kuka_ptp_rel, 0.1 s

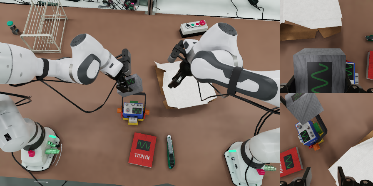R joints 17 -23 30 -143 39 129 -38, 257 -123 286, -8 36 -93, 87 -42 -24, 48. L joints -51 -12 -8 -148 -47 154 63, 263 77 231, -1 -50 -86, -99 -12 8, 73. Camera -200 1 1110, 43 3 -90, 8 -100 1

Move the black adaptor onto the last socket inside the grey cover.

R: PTP_REL {A1 0.58, A2 0.18, A3 0.28, A4 -1.55, A5 -0.31, A6 1.11, A7 -2.19}
R: GRIP(48.1)
L: PTP_REL {A1 0.92, A2 0.53, A3 -1.85, A4 0.58, A5 5.01, A6 -0.81, A7 -4.90}
L: GRIP(33.2)
